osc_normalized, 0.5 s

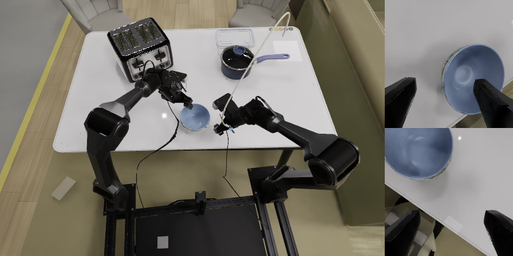R 239 -137 133, 33 21 -92, 55 -83 0, 81. L 354 39 121, 11 -32 -94, -55 -81 21, 68. Camera -184 8 910, 47 -1 -88, -5 -100 -2

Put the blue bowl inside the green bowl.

[0.000, 0.000, 0.000, 0.000, 0.000, 0.000, -0.99, 0.009, 0.016, 0.085, 0.001, 0.003, -0.002, -1.00]
